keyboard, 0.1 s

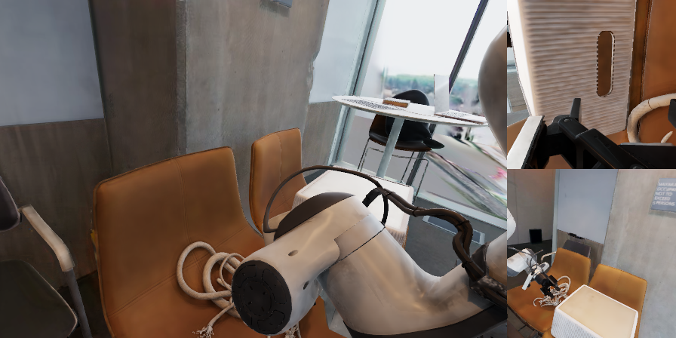R 185 381 419, 47 49 73, -28 87 -41, 83. Camera 489, 4 41 91, 99 -10 0

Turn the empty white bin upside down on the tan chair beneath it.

> z5
